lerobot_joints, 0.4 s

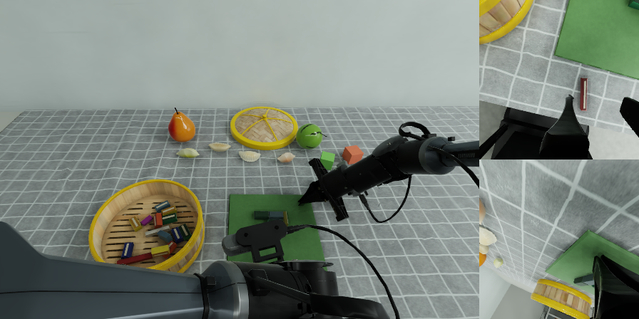R joints 6 117 -66 53 46 33, 381 -130 19, 10 60 -79, -89 -30 -34, 0. L joints -76 106 -70 26 59 -104, 166 -16 53, 33 6 -94, 24 -97 2, 59. Camera 4 27 507, 73 -1 -68, -1 -100 0
{"right_j1.pos": 5.6, "right_j2.pos": 116.8, "right_j3.pos": -66.0, "right_j4.pos": 52.6, "right_j5.pos": 46.2, "right_j6.pos": 33.1, "right_grip.pos": 0, "left_j1.pos": -75.6, "left_j2.pos": 106.5, "left_j3.pos": -70.5, "left_j4.pos": 25.9, "left_j5.pos": 59.3, "left_j6.pos": -104.4, "left_grip.pos": 59}

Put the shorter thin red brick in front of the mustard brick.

{"right_j1.pos": 5.6, "right_j2.pos": 116.8, "right_j3.pos": -66.0, "right_j4.pos": 52.6, "right_j5.pos": 46.2, "right_j6.pos": 33.1, "right_grip.pos": 0, "left_j1.pos": -75.7, "left_j2.pos": 106.3, "left_j3.pos": -70.3, "left_j4.pos": 26.5, "left_j5.pos": 59.6, "left_j6.pos": -104.7, "left_grip.pos": 60}
